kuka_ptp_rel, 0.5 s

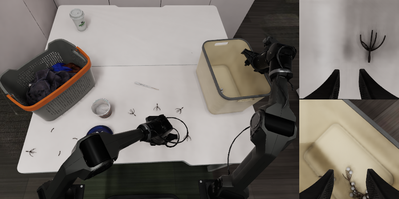R joints -21 119 -119 -2 65 21, 494 -501 256, 46 -18 -87, -64 -75 -18, 39. L joints -60 130 -95 -1 60 -61, 216 -73 45, 0 1 -100, 2 -100 -1, 24. Camera -2 -2 866, 48 -5 -88, -3 -100 3

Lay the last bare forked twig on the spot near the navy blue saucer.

R: GRIP(40.1)
L: PTP_REL {A1 13.48, A2 -20.97, A3 32.58, A4 -0.13, A5 -10.88, A6 6.64}
L: GRIP(24.3)
